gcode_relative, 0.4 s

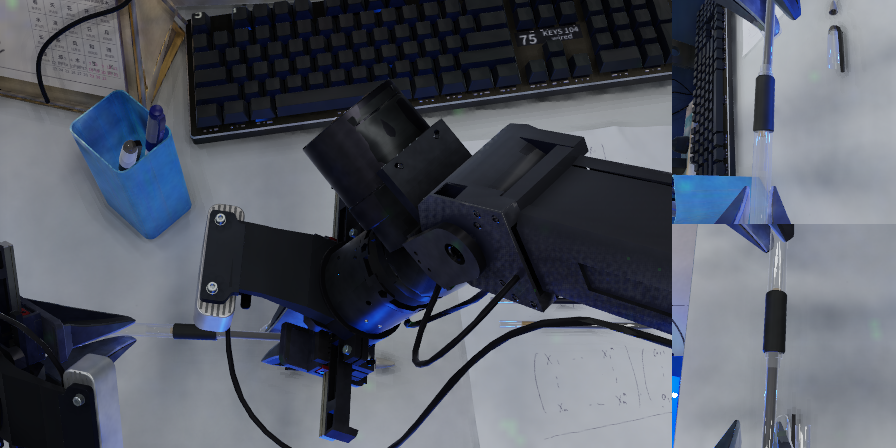R 279 76 93, 1 61 -79, 100 -4 -2, 17. L 286 187 99, 56 -68 -47, -62 3 -79, 10. Camera -5 0 715, 52 5 -85, 1 -100 -6

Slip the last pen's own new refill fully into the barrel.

T1 G91 G1 X0.1 Y-29.5 Z-2.6 A8.0 B-0.1 C-0.7 S16.5
T2 G91 G1 X-0.4 Y-0.4 Z0.1 A-0.1 B0.0 C0.1 S0.0
